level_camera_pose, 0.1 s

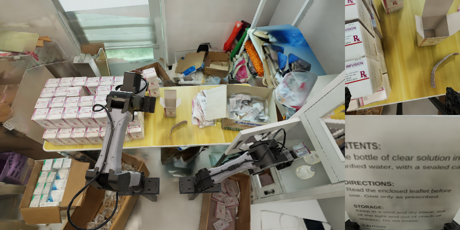R 610 955 285, 94 19 29, 29 1 -96, 55. L -150 659 438, 7 86 51, 99 0 -14, 90. Camera 960, -2 87 50, 100 2 0
R653739321594519529529501404055 L463665359507586551599500486090

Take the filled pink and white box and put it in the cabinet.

R652740320594521528529500404078 L463665359508586551599500486090
